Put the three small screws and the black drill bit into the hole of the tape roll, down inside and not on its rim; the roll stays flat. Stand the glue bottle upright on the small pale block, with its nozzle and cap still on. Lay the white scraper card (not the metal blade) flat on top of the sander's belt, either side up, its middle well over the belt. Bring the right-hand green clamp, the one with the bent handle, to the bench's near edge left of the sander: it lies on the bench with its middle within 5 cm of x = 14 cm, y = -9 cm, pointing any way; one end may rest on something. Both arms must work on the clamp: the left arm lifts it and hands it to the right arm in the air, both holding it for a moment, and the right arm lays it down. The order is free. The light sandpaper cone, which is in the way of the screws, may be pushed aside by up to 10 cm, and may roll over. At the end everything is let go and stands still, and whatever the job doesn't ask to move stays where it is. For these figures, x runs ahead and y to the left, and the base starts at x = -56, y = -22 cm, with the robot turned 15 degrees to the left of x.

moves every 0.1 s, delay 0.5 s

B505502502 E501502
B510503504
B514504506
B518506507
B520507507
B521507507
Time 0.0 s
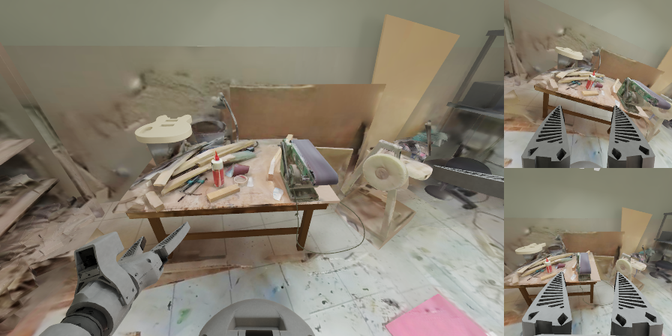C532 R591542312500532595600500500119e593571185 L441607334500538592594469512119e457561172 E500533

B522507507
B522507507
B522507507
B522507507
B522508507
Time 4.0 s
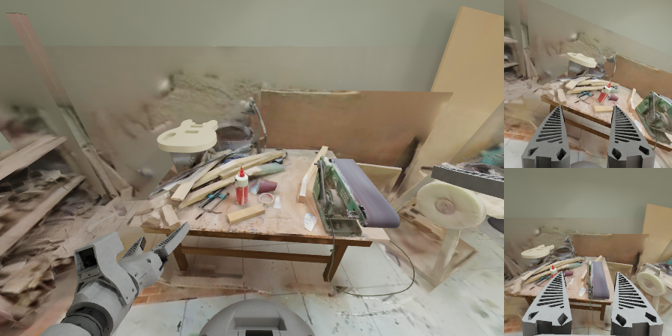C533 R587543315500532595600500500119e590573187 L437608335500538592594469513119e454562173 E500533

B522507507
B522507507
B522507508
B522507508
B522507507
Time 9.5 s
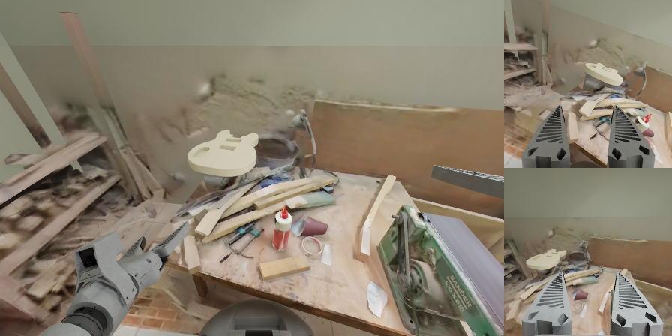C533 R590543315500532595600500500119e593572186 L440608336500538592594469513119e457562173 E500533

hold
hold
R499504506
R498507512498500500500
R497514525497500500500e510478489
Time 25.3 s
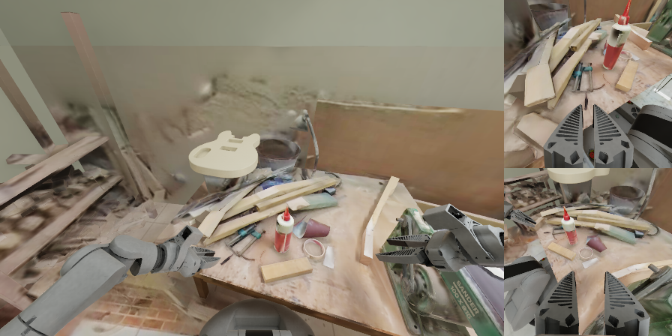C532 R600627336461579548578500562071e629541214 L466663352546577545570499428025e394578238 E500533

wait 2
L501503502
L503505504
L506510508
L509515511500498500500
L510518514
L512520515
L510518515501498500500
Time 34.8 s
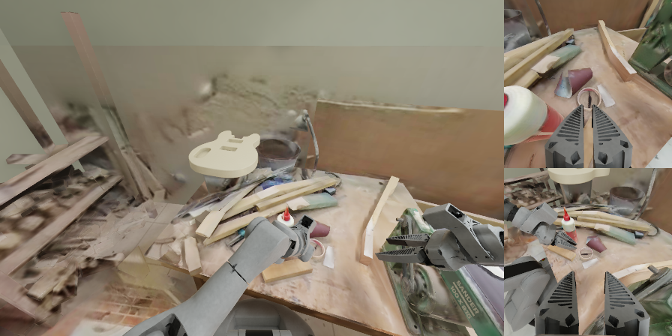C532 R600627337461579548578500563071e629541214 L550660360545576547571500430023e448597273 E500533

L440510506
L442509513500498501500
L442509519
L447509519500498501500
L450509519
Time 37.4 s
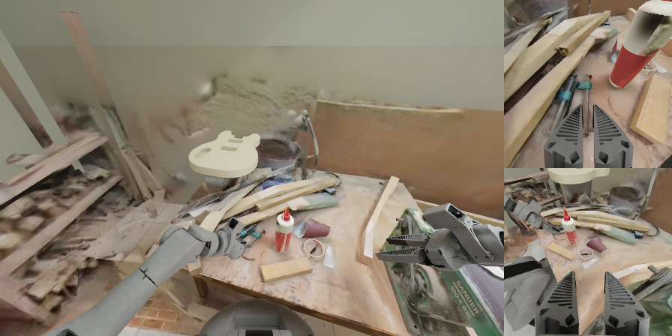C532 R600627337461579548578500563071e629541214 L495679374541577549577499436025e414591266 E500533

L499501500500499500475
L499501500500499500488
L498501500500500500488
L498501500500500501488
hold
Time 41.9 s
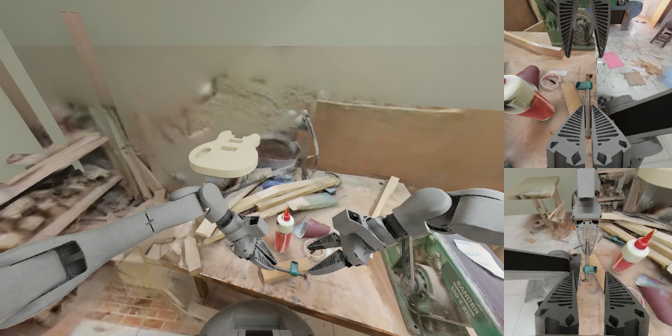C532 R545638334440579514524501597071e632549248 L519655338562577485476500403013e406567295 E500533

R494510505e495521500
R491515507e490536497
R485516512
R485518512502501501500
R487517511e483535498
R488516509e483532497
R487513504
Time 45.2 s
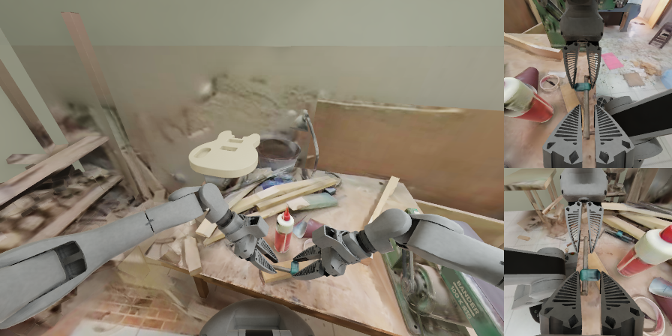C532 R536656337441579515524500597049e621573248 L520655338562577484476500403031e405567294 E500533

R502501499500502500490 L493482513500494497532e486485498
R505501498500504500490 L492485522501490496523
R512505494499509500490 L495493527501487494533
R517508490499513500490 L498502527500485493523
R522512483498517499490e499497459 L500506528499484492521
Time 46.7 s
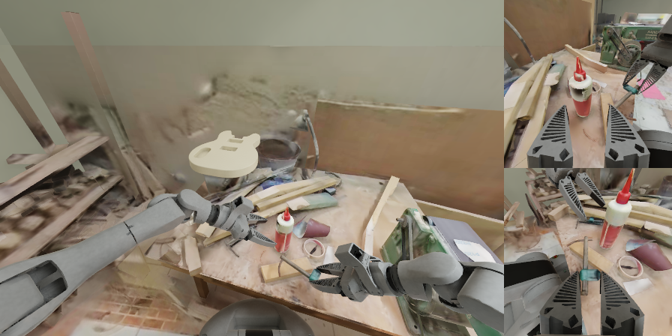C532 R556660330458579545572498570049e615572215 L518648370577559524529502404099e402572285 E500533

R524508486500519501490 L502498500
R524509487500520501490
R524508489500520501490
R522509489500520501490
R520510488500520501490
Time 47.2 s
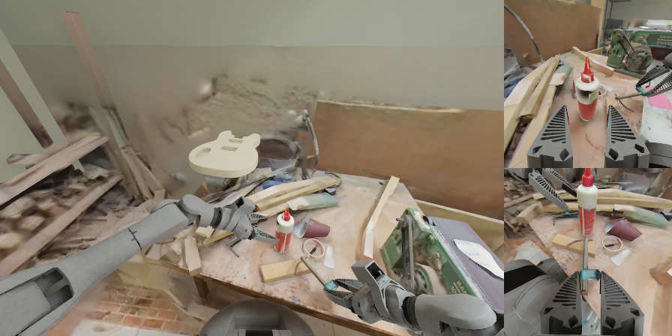C532 R567664324473579555589499545049e603573199 L519649371577558526532500405099e403574284 E500533

R520510488500520501490e469502486
R521509490500520500490e470502490
R520509491500517500490
R517508492501516501490
R512505496501512501490
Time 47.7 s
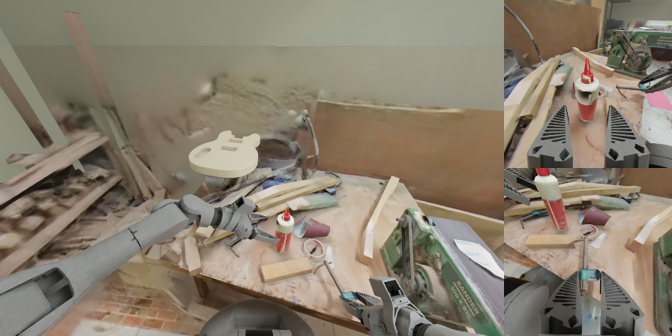C532 R580668318493579561599499512048e588574189 L520648371578557526532500405099e403574284 E500533

R507504497500508500490
R503501500500503500490
hold
hold
hold
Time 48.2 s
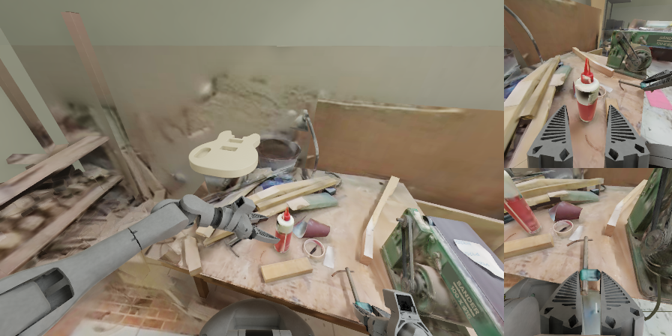C532 R590672313511579560598500483048e575575185 L520648371578557526532500405099e403574284 E500533

hold
R499502501
R500503501
R499505501
R499507502
R499509503
R499510503
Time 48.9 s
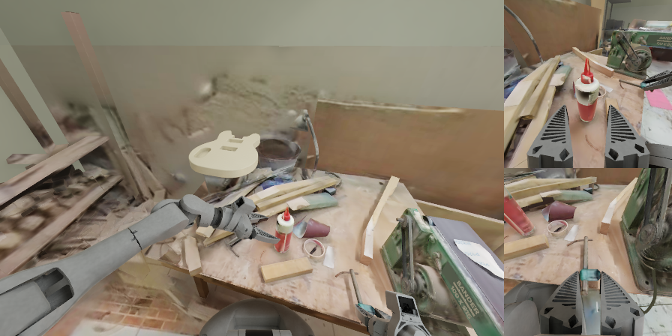C532 R590673313512579560598500481048e573576185 L520648371578557526532500405099e403574284 E500533

R499509503502500500490
R499508503
R500506503
R500503503
R499500503
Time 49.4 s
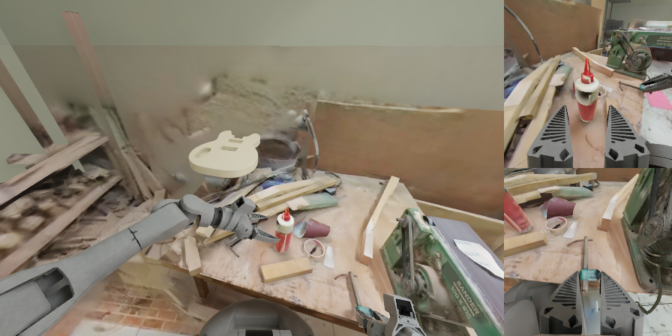C532 R590677313512580559598500481048e572577185 L520648371578557526532500405099e403574284 E500533

R499500502
R499500501500500500516
R499500501500500500516
R499500500500500500514
hold
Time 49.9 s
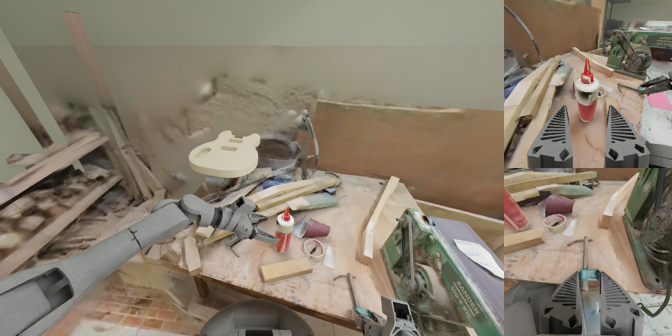C532 R590680313512579560598500481048e572577186 L520648371578557526532500405099e403574284 E500533

hold
hold
hold
hold
hold
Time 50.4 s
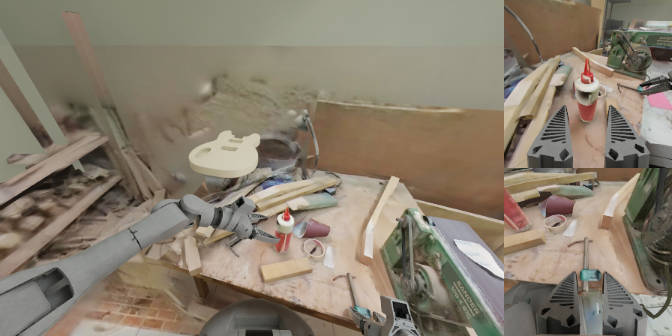C532 R590680314512579561598500481063e572577186 L520648371578557526532500405099e403574284 E500533

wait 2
R500496500 L503502501
R500492500 L505503502
R500484504500498500473 L511507505
R500478508500496500473 L515511506
R496474521500490500460 L520511508
R493473532499486500476 L521511509
R493470545500482500488 L521511508
R492470551501480500500 L520511507
R493473549501481499500 L518509506
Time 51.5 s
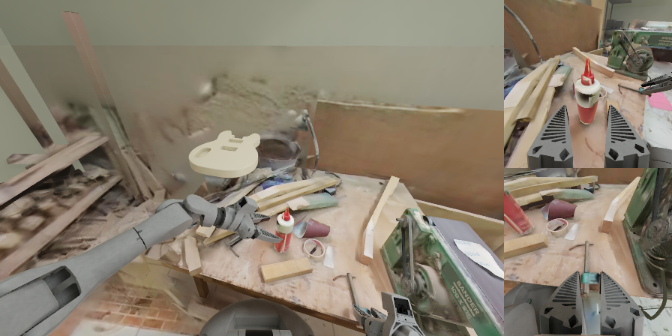C532 R590673316511578561599500483032e576578188 L524650373578557526532499405099e406576286 E500533

R495476545500483499500 L515508505
R498482533500488499500 L510506504
R501487524501492499500 L507504502
R500494511500496500500 L503502501
R501496505 L501502500
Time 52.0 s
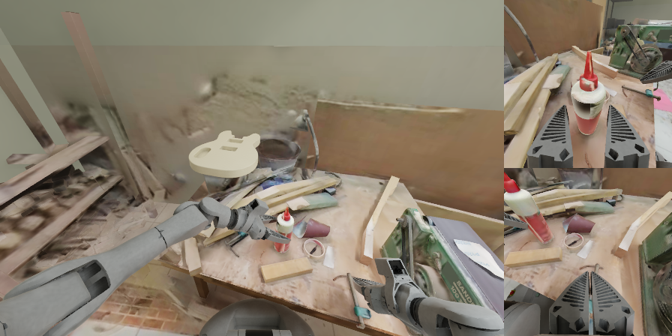C532 R585660337490579561599501515003e593583203 L534656376578557526533499405099e415578291 E500533

R500498501 L500502500501500500460
L500502500501500500460
L500503499501500501477
L500503499500500501486
L500503499500500501486
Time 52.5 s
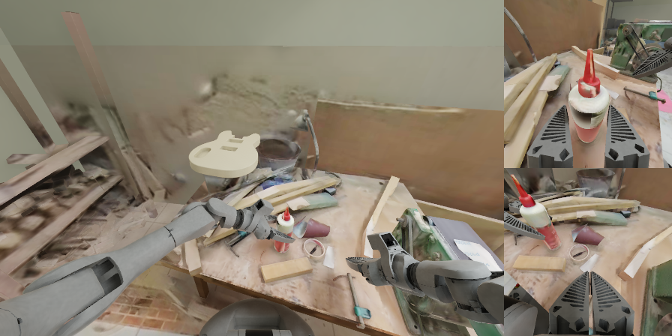C532 R585656344485579560597500525003e602584214 L536657377578557526533499405090e418579292 E500533

L499502499500500500486
L499502499
L499502499
L499502499
L499502499
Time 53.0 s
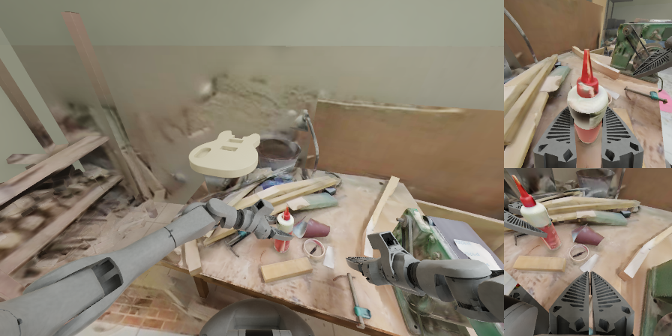C532 R585656344485579560597500525003e602584214 L536657378578557527533500406073e418579292 E500533

L499502499
L499502499
L499502499
L499502499
L499498499
L499495499
L499486494
L500478490
L502473480
L501474472
L501481462
L501487458
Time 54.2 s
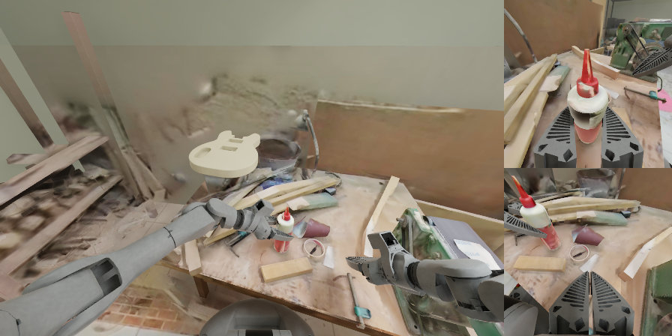C532 R585656344485579560597500525003e602584214 L536655376577558527533500405073e416579291 E500533

L502494457
L501497461
L501499471
L501499480
L501497492
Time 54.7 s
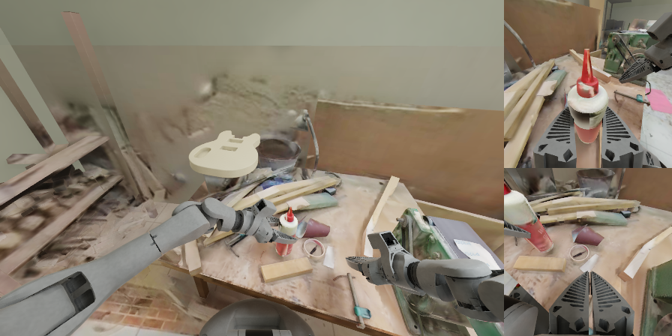C533 R585656344485579560597500525003e602584214 L537645360577557527533501406073e408580282 E500533

L501497498e501503495
L501496501e502503497
L502496500
L501496500
L501496501
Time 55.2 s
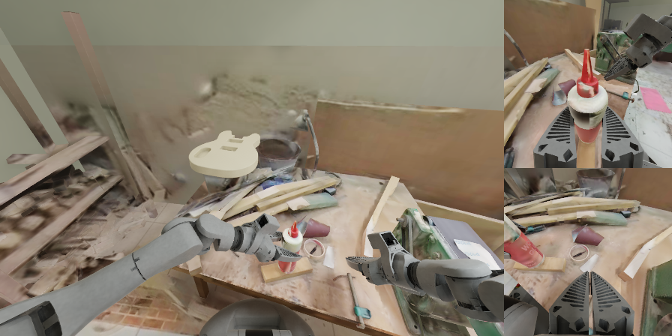C533 R585656344485579560597500525003e602584214 L537646349577558527533500405073e405581275 E500533

L501497501
L501498500
L501498500
hold
hold
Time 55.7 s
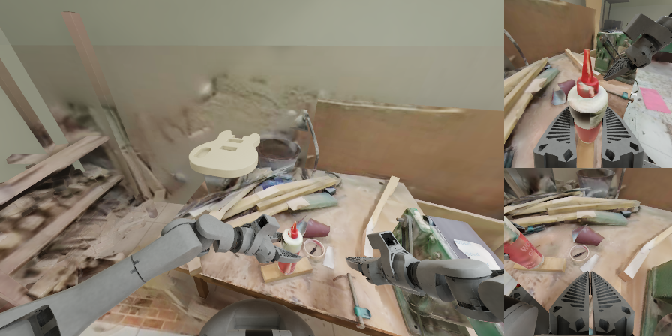C533 R585656344485579560597500525003e602584214 L537645350577557527533500406073e405582274 E500533

hold
L500501500
L500503501
L500507501
L500511501
L501511499
L501511499
L501508499
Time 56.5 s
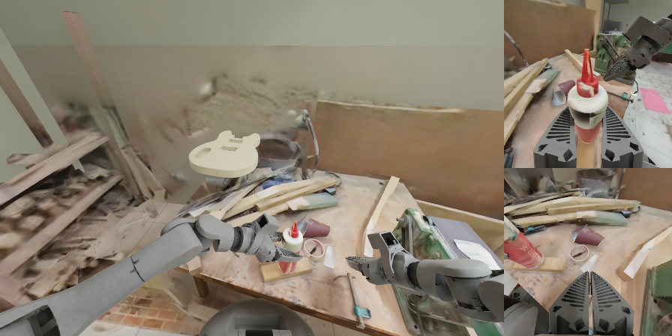C533 R585656344485579560597500525003e602584214 L537645350578557527533500405073e405582274 E500533

L500506499
L500503499
L500503499
L500503499
L500503499
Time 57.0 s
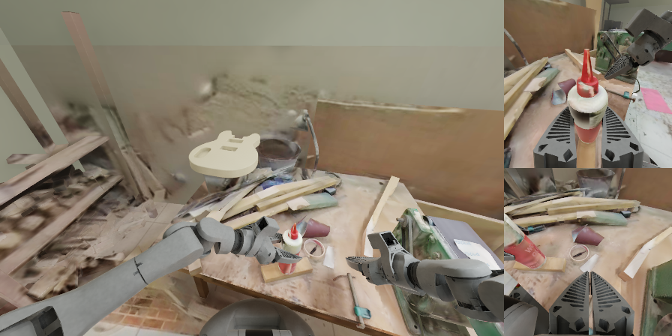C533 R585656344485579559597500525003e602584214 L537649350578557527533500406073e406582274 E500533

L500501499500500501528
L500501500500500500528
L499501500500500500521
L498502500
L499502499
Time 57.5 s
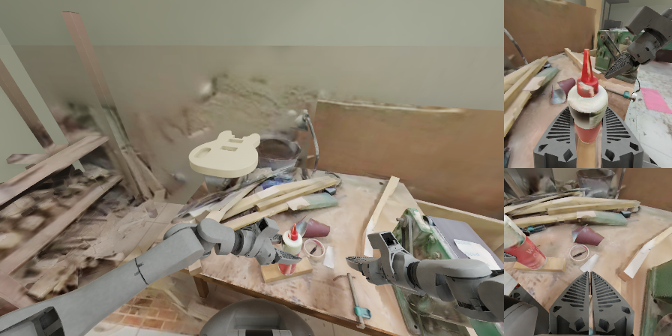C533 R585656344485579559597500525003e602584214 L537649350578557527533500406073e406582274 E500533

L499502499
hold
hold
hold
hold
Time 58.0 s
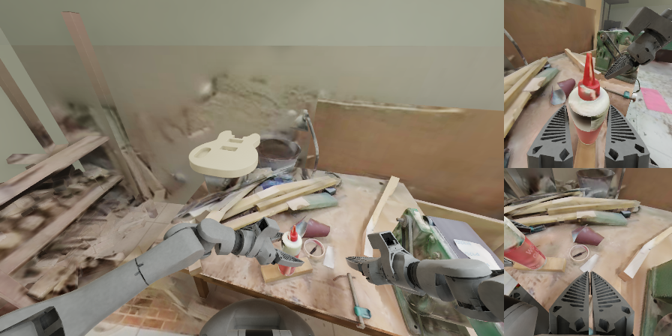C533 R585656344485579559597500525003e601586217 L537649350578557527533500405099e405582274 E500533

hold
R496500506500501500500 L496498499
R492499511499502500500 L492496498
R482498523498504500500 L484491495
R476496535498506500500 L478488492
R469492547499508500500e467532564 L472487489
R465491552498509500500e466525572 L469485487
R466491555498508500500 L471486487
R468490557499508500500 L474488487
R469498555498509500500 L482491490
R469505553497509500500 L488494492
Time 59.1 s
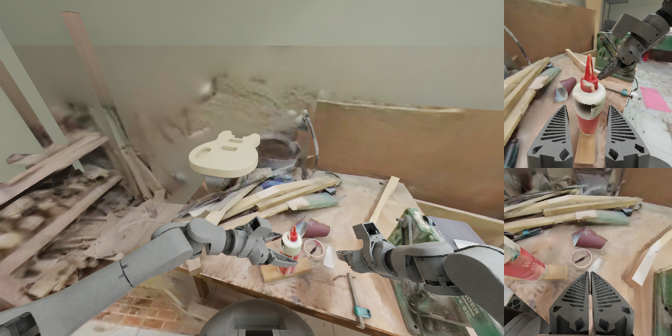C533 R573657357491582556599501515003e590595236 L527644347577557528533501406099e398577269 E500533

R470511547497508501500e472493547 L495495496
R476514543498508501500e482490539 L500497499
R490512532499507500500 L502496500
R492507522500505500500 L502496500
R494503511 L502496500
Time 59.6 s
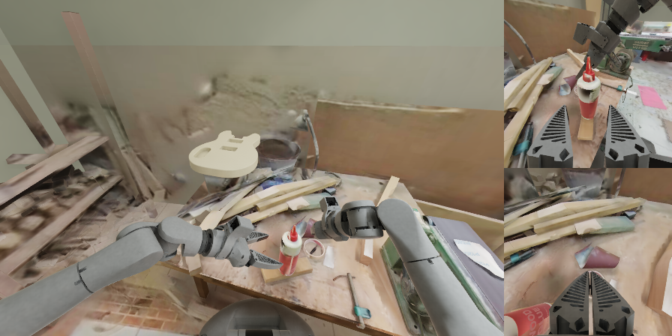C533 R560658379499585552600500502003e576600262 L517640343577557527533501406099e391571264 E500533

R497501504 L502497501
L501497501
L501498501
hold
hold
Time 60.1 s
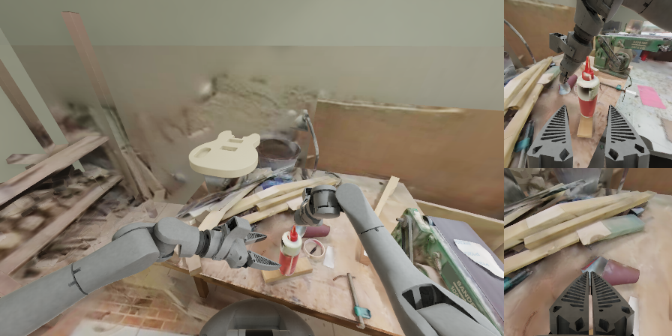C533 R553663392503587550600501493003e567597275 L516640343577557527533500406099e390570263 E500533

hold
hold
R503504503
R506508506
R513512512499500499500
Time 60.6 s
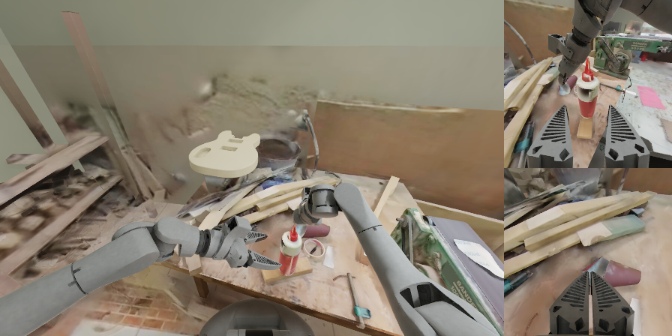C533 R553663392503586550600501493003e567597276 L517640343578557527533500405099e390570263 E500533

R517514515
R523510514
R527506510
R529502505
R530501502
R532500502
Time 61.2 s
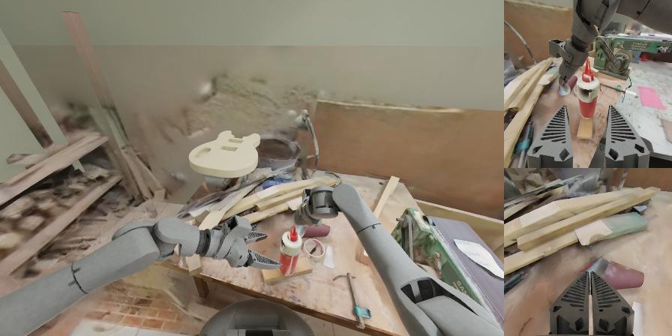C533 R555668395503587549600500493003e570596278 L517640343578557527533500405099e390570263 E500533

R533501501
R527500500e523494498
R520500500e520495498
R511496501
R500491502
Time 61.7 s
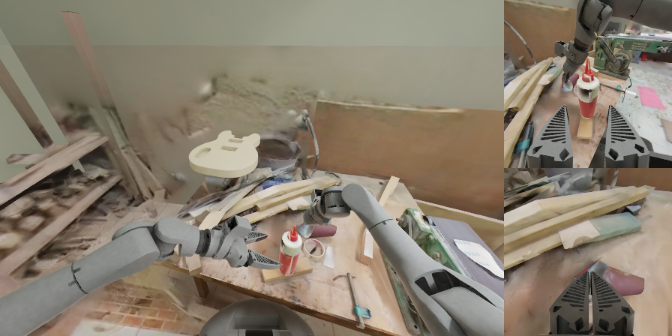C533 R568670398503587549600501494003e577594279 L517640343578557527533500405099e390570263 E500533

R488487503502498500506
R481484504503497500506
R476490503505493500507
R472497502507489501505e518500485
R477505505510487501500e527499479
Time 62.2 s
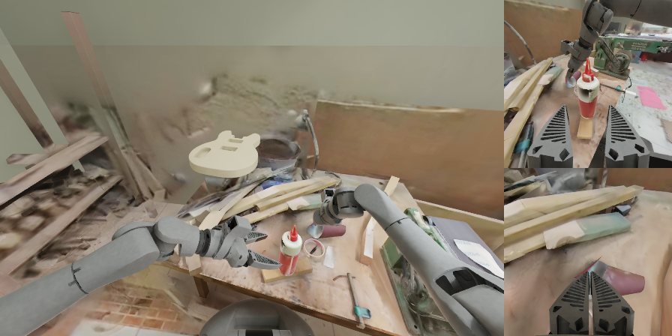C533 R575670397504587549600500493003e584592278 L517640343578557527533500406099e390570263 E500533

R484509509512486501500
R488514508512486501500
R491515507511487501500
R496513505507491500500
R499509504505495500500
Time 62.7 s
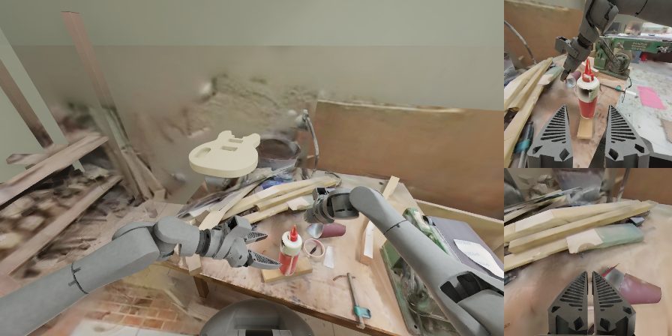C533 R562666400495581559600501508011e588592275 L517640343578557527533500406099e390570263 E500533

R501504503502498500500
R502502500
hold
hold
hold
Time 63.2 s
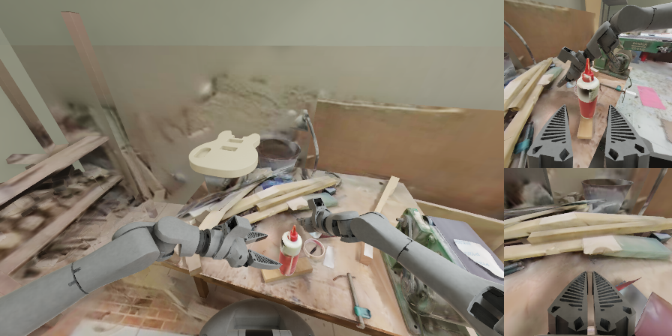C533 R556672404481570569596500527011e595592268 L517640343578557527533500406099e390570263 E500533

R501501503
R501501506
R501503514
R501503520
R500502525502500501500
R499502526
R499504521
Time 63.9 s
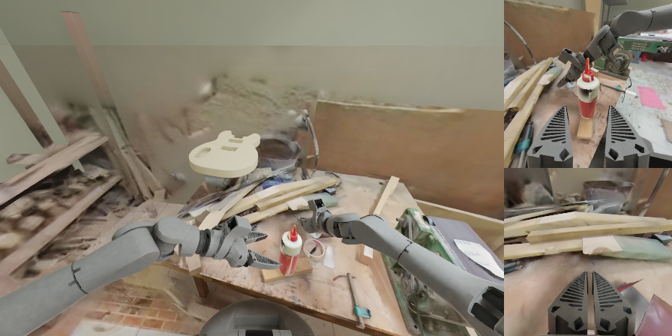C533 R557673405480570568596500528011e594592269 L517640343578557527533500405099e390570263 E500533

R498503518
R497503514
R496503512
R496503510
R496502509
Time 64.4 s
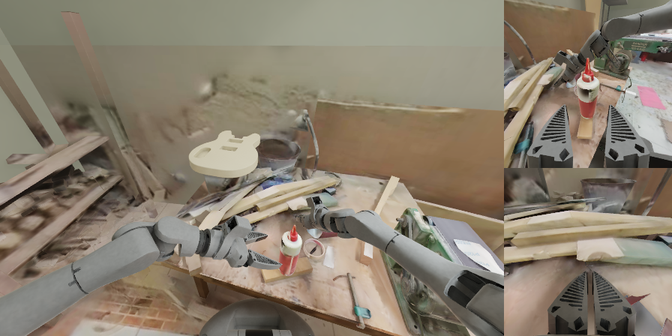C533 R558677414480570569596500528011e590591276 L517640343578557527533500405099e390570263 E500533

R497500507
R498499505
R499499503
R499498502
R499498502
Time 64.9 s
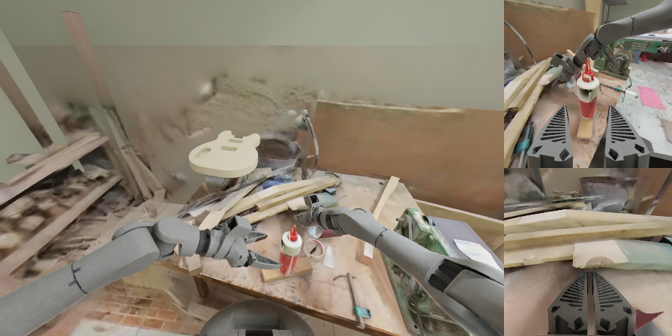C533 R556679418480570569596500528011e586591281 L517640343578557527533500405099e390570263 E500533

R499498502
hold
hold
hold
hold
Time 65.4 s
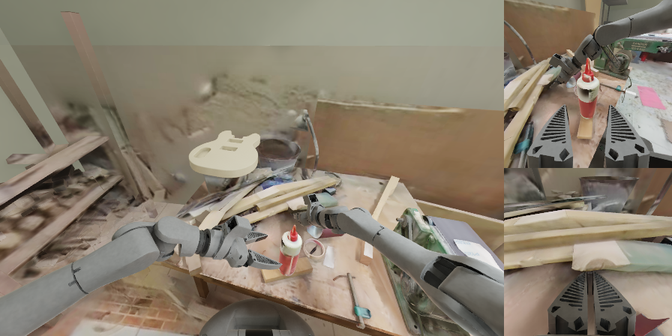C533 R556679419480570569596500528011e584590282 L517640343578557527533500405099e390570263 E500533

R500501500
R500502500
R500503499
R500502500
R500502500
R500502500
R500502500
R500502500
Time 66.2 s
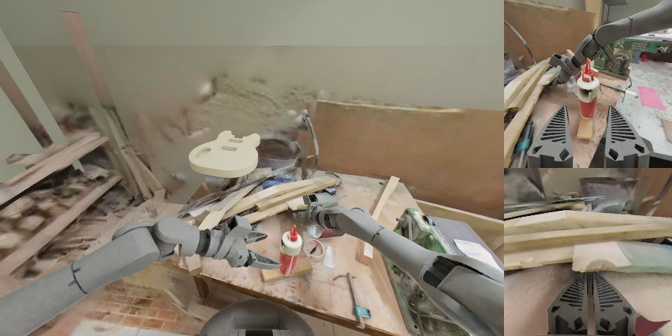C533 R556680420480569569596500528011e584590282 L517640343578557527533500405099e390570263 E500533

R500502500
R500502499
R500502499
R500502499
R500503499
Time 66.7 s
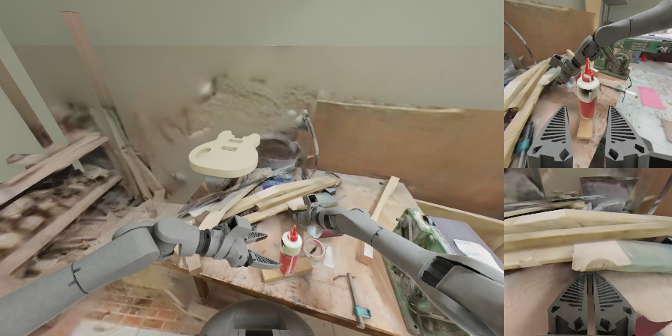C533 R556680420480569569596500528011e584591282 L517640343578557527533500405099e390570263 E500533

R500503499
R500500500
hold
hold
hold
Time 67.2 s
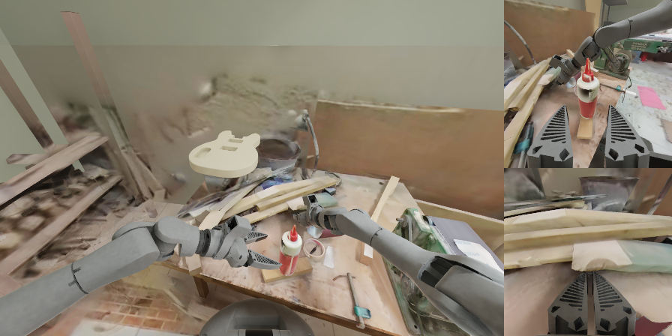C533 R556681420480569569596500528011e583591282 L517640343578557527533500405099e390570263 E500533

R500501499500500500488
R500501500500500500488
hold
hold
hold
hold
